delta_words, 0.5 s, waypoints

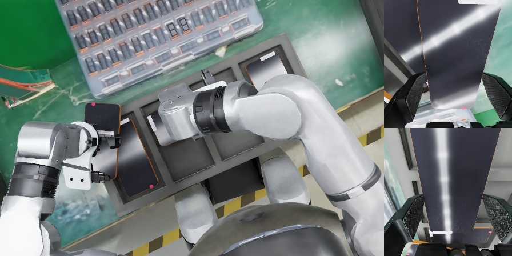R -48 678 53, 1 100 -1, 41 -2 -91, 74. L -234 680 0, 2 100 2, -100 2 8, 74. Camera 741, -6 100 4, 100 6 0

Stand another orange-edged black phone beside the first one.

R left 12 down 9 away 28 tipaway 1 close 41 L right 0 tipaway 0 close 41
